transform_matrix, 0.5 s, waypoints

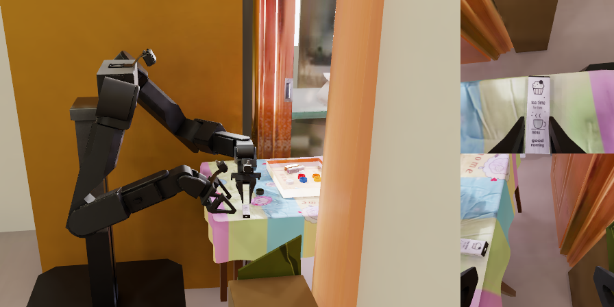R 332 -265 102, 83 1 -56, 1 -100 0, 99. L 406 -128 43, -5 -58 -81, -100 8 1, 21. Camera 150 -1693 791, 12 93 -34, 99 -13 0
right matrix: 0.561 0.013 0.828 0.332 0.008 -1.000 0.011 -0.265 0.828 0.001 -0.561 0.102; gripper: 0.099
left matrix: -0.066 -0.996 -0.054 0.406 -0.810 0.085 -0.580 -0.128 0.583 0.005 -0.813 0.043; gripper: 0.021

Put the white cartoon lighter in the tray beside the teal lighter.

right matrix: 0.561 0.014 0.827 0.333 0.009 -1.000 0.010 -0.264 0.828 0.002 -0.561 0.102
left matrix: -0.073 -0.996 -0.053 0.408 -0.811 0.090 -0.577 -0.132 0.580 0.001 -0.815 0.044; gripper: 0.022
